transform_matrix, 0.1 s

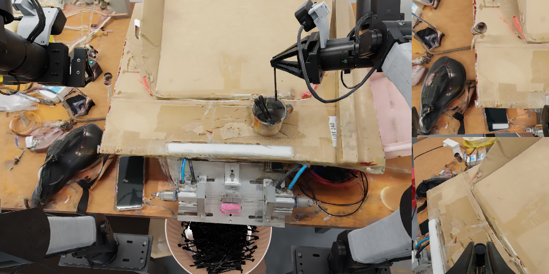R 354 -102 330, 24 88 -42, 90 -36 -25, 10. L 273 314 363, 47 0 -88, 0 -100 0, 98. Camera -81 -4 778, 48 7 -87, 7 -100 -4
right matrix: 0.368 0.899 0.239 0.354 0.320 -0.363 0.875 -0.102 0.873 -0.245 -0.421 0.330; gripper: 0.010
left matrix: 0.880 -0.002 0.475 0.273 -0.003 -1.000 0.000 0.314 0.475 -0.001 -0.880 0.363; gripper: 0.098

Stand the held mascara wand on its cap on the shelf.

right matrix: 0.382 0.890 0.249 0.350 0.316 -0.379 0.870 -0.102 0.868 -0.254 -0.426 0.338; gripper: 0.005
